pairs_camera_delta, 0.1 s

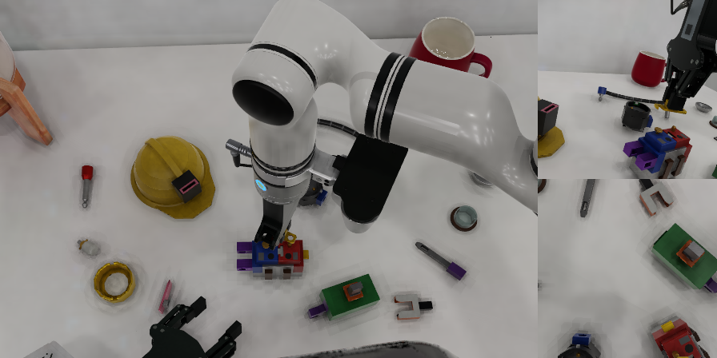R 13 61 718, 0 43 90, -44 81 -39, 11. L -67 172 712, 63 -49 61, 78 40 -48, 52. Camera 775, 0 -43 -90

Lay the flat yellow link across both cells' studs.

R: position x=-1 y=+3 z=+8 rotation rx=+0.1 ry=+0.0 rz=+0.1 grip=-11 | L: position x=+0 y=+0 z=+0 rotation rx=+0.0 ry=+0.0 rz=-0.1 grip=+1
